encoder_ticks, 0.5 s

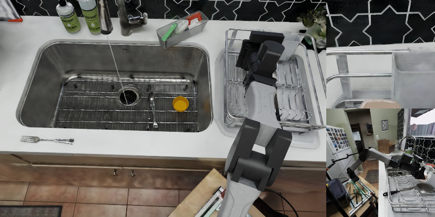R joints -64 145 119 6 -11 -5, 333 -609 334, 58 -74 -35, -78 -62 1, 53. Camera 150 0 1001, 33 -31 -89, -69 -73 0
1323,3697,3398,2115,1922,1995,53

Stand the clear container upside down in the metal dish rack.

1323,3714,3389,2137,1924,2008,50
